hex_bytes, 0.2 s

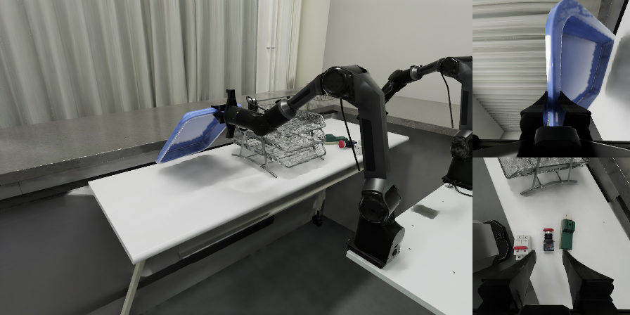R 581 331 1236, -56 83 2, -22 -17 96, 47. L -69 215 916, -72 -3 69, -2 100 2, 16. Camera 472, 0 39 92, 100 0 0

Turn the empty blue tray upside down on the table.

80080080080080080085180D83283A7A980C7F6FFF
